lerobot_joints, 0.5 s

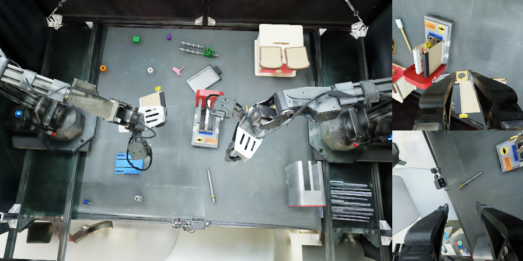R joints 10 -11 12 14 59 34, -125 -78 266, -29 43 -86, 82 -35 -45, 39. L joints -12 -14 35 17 47 59, -20 124 161, 11 -42 -90, -13 89 -43, 18. Camera -277 1 1035, 26 2 -97, 4 -100 -1
{"right_j1.pos": 9.6, "right_j2.pos": -10.6, "right_j3.pos": 12.3, "right_j4.pos": 14.3, "right_j5.pos": 58.7, "right_j6.pos": 33.6, "right_grip.pos": 64, "left_j1.pos": -12.5, "left_j2.pos": -14.3, "left_j3.pos": 35.5, "left_j4.pos": 16.9, "left_j5.pos": 47.2, "left_j6.pos": 58.8, "left_grip.pos": 30}

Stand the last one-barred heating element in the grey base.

{"right_j1.pos": -6.6, "right_j2.pos": -5.2, "right_j3.pos": 12.5, "right_j4.pos": 25.0, "right_j5.pos": 37.4, "right_j6.pos": 53.4, "right_grip.pos": 65, "left_j1.pos": -19.3, "left_j2.pos": -16.6, "left_j3.pos": 29.5, "left_j4.pos": 25.5, "left_j5.pos": 43.3, "left_j6.pos": 48.2, "left_grip.pos": 0}
